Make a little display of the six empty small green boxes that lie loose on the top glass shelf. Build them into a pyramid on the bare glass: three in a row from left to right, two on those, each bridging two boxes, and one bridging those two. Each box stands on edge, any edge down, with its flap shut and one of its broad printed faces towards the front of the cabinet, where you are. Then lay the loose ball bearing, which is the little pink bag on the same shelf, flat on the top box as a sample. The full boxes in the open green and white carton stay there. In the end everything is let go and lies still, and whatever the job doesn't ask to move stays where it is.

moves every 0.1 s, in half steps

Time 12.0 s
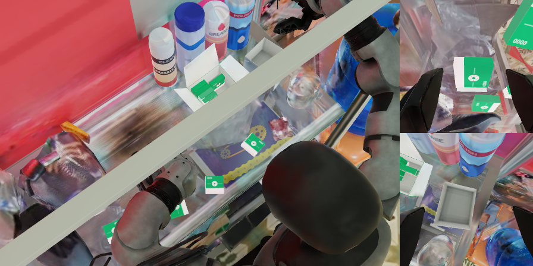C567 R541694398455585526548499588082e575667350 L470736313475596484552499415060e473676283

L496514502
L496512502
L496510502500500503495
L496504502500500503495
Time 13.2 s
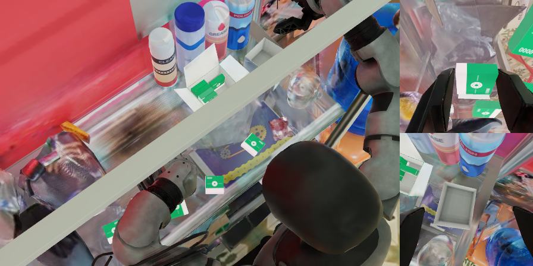C567 R541694398455585526548499588082e575667350 L470738314475596485552500415037e473677283

L496502499502500501495
L497490500503498497495
L499478502505496494505
L500482503504498495500
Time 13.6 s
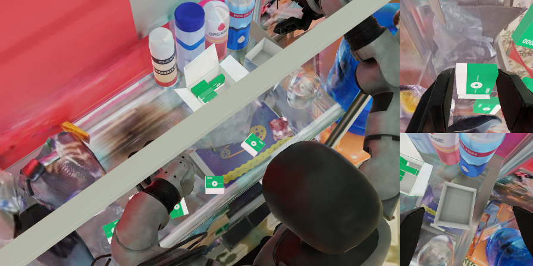C567 R541694398455585526548499588082e575667350 L469736314476596487554502416037e473676282

L503492500
hold
hold
hold
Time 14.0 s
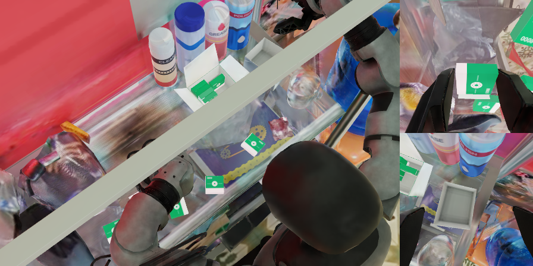C567 R541694398455585526548499588082e575667350 L469735314477596487554502416037e473676281

hold
L503492503508492488500
L505484507515484476500
L507480511522480468500
L508480515523478467500
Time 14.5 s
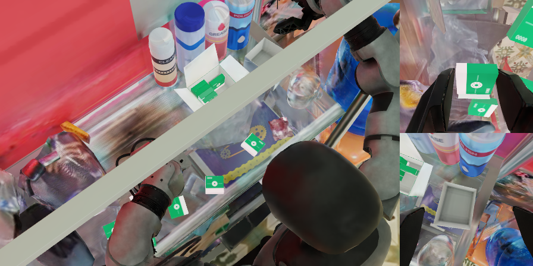C567 R541694398455585526548499588082e575667350 L470733315491599494562501422037e471676277

L510482519526478470500
L510482522527476471500
L512482523527474471500
L512482526529474472500
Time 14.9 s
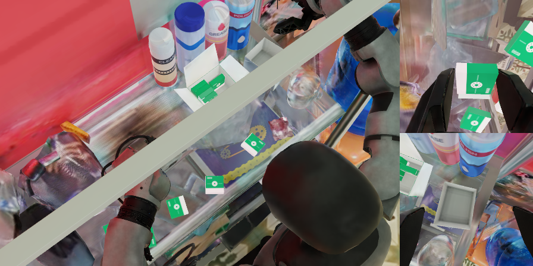C567 R541694398455585526548499588082e575667350 L472730318508599509573500432037e469677272

L511484528529474475500
L508484528529472478500
L508484531529470478500
L508486531531468479500
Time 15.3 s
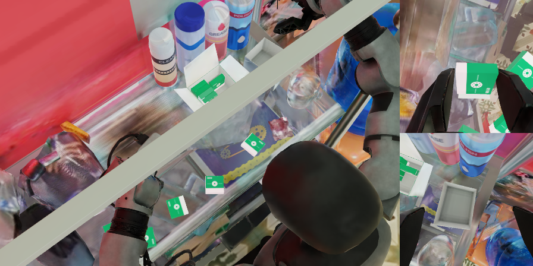C567 R541694398455585526548499588082e575667350 L473728322518594528584500445037e469681268

L508486531531468482500
L508486531531468485500
L510486532531468485500
L508486533533468486500
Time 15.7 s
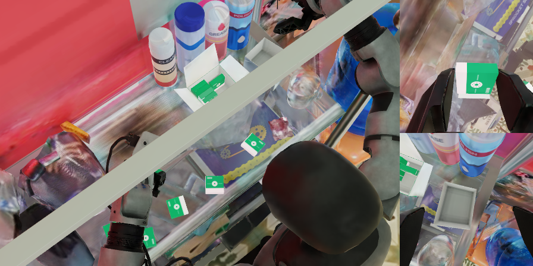C567 R541694398455585526548499588082e575667350 L474728327518586548593500464037e469686264

L507486535533468489500
L509486536532468490500
L507486535532468493500
L506486534532466493500
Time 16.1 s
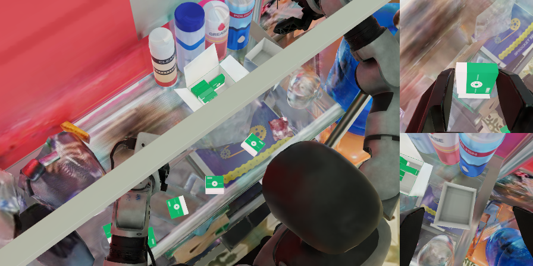C567 R541694398455585526548499588082e575667350 L475728333511575565599500483037e470694262

L506486534532464496500
L506486534531464498500
L502488531531464500500
L498492530530464502500e527560502
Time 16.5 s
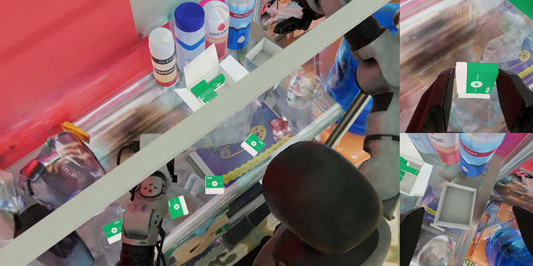C567 R541694398455585526548499588082e575667350 L476727338496563578600500505037e473702261

L497494529529462503500e532562506
L492492528526460506500
L485492524525458511500
L489498522523460509500
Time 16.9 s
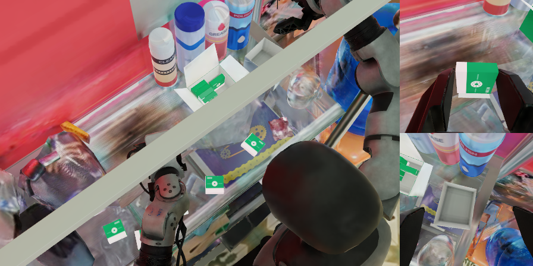C567 R541694398455585526548499588082e575667350 L475726344476550583596499528037e479712263

L490502518522460511500
L491502516521460513500
L492500509513472509500
L492504506511474509500
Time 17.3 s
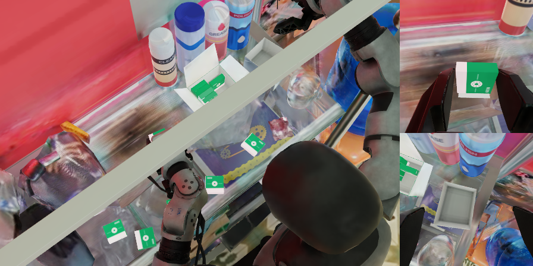C567 R541694398455585526548499588082e575667350 L474726347456539581588499547037e485719267

L492506506509472511500
L496508507511476509500
L492506506508480509500
L494508508505484507500
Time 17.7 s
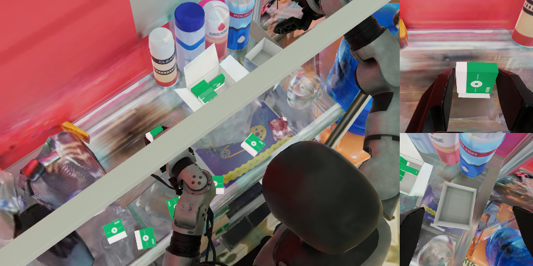C567 R541694398455585526548499588082e575667350 L472727349444532576581499559037e489721269

L499506507503488505500
L500504503502494504500
hold
L506500500
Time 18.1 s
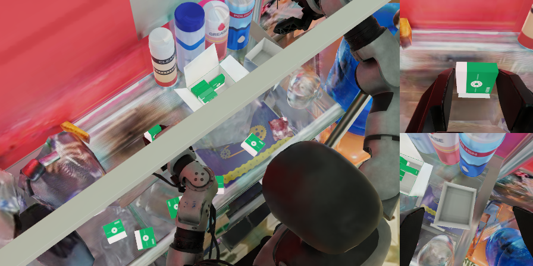C567 R541694398455585526548499588082e575667350 L471728349440531574578500563037e491722271

L506500500
L508500499
L508500499
L508500499
L507500501
L507500501
L506500500
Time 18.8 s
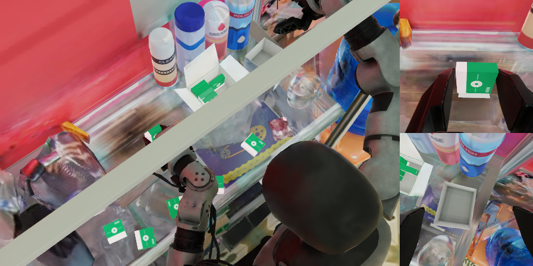C567 R541694398455585526548499588082e575667350 L471728349440531574578500563037e491722271

L506500500
L506500500
L506500500
L506504502
L503510505
L500514506
L500518503
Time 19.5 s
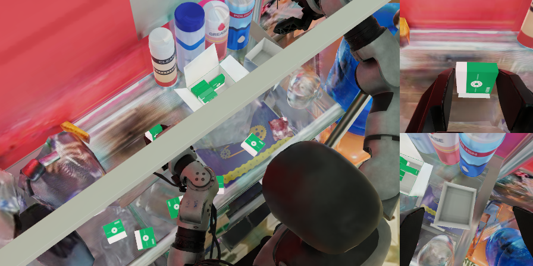C567 R541694398455585526548499588082e575667350 L471729350440530574578500563037e491722271

L500514500
L500512500
L500508500
L501508498
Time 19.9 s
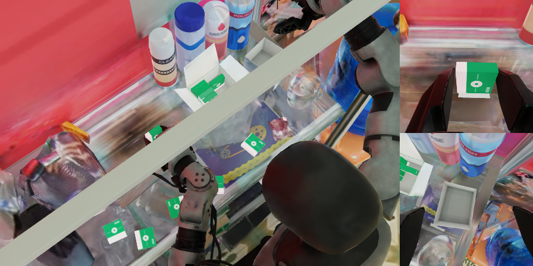C567 R541694398455585526548499588082e575667350 L471730350440530574578500563037e492722271

L503506500498500499514
L503504500498500499506
hold
hold
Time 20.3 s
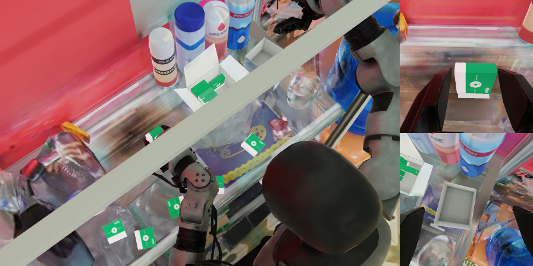C567 R541694398455585526548499588082e575667350 L471731350440530574578500563044e492723271

hold
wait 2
L504500495
L508498491
L514492483
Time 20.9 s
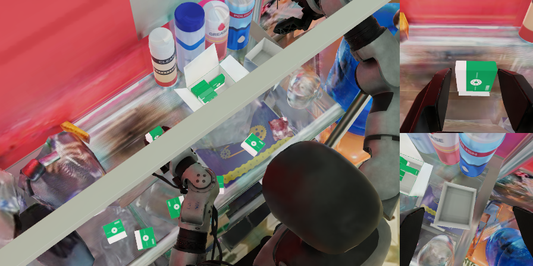C567 R541694398455585526548499588082e575667350 L472730349440531574578501563043e492723270

L519490477
L521490476497504500500
L518492476493508502500
L514494475480518504500
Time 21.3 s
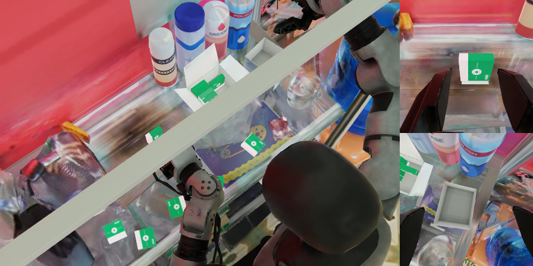C567 R541694398455585526548499588082e575667350 L475729345442532575579504561043e491722267

L509496474472524505500
L506494471466528506500
L506496468466530506500
L501496464464530506500
